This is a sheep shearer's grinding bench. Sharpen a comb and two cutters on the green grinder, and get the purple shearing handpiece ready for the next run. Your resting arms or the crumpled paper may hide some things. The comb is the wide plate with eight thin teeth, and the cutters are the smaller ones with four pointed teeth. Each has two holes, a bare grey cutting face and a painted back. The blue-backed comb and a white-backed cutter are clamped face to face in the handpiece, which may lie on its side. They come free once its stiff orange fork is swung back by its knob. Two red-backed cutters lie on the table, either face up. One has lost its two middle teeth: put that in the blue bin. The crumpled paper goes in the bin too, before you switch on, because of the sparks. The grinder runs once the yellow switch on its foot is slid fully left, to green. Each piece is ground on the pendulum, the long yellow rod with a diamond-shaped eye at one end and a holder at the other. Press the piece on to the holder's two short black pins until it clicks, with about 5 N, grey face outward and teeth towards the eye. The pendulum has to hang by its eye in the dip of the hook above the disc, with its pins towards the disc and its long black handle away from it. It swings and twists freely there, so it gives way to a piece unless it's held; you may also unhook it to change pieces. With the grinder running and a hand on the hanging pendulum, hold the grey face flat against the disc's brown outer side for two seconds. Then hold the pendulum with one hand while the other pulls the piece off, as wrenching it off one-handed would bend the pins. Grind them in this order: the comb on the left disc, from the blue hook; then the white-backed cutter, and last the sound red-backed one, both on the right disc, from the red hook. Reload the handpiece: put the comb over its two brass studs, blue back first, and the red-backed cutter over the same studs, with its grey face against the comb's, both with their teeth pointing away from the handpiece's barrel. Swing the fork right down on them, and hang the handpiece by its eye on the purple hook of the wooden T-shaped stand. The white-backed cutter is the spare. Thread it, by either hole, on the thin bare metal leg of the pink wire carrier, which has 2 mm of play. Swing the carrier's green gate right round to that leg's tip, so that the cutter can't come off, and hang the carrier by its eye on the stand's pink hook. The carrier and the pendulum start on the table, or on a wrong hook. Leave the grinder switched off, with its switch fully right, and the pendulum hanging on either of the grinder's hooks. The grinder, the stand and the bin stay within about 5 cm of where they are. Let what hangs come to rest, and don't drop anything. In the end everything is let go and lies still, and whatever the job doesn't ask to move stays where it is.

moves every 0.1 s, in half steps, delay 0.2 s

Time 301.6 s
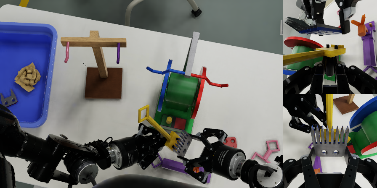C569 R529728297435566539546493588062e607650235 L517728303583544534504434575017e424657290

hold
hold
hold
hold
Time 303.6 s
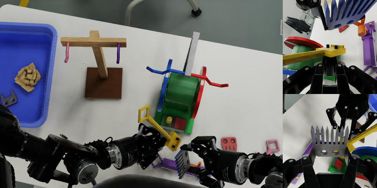C569 R528726291430567525473443577062e609643240 L517728303583544534504434575017e424657290

R506494491535448481490
R509496492535448481490
R512494489533448481490
R514494489531446480490
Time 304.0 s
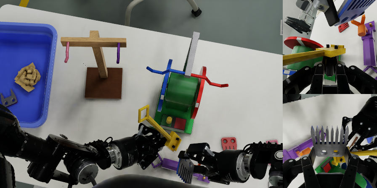C569 R529725288432572516440433544062e608639244 L517728303583544534504434575017e424657290

R520498490530446478490
R523500491533448479490
R524504489531448480490
R530510488530448478490
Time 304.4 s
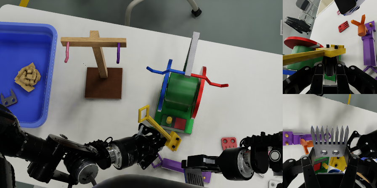C569 R531725285439579508421439500062e608635248 L517728303583544534504434575017e424657290

R533514493530446476490
R533516493528446476490
R534518495528446478490
R536520495528446478490
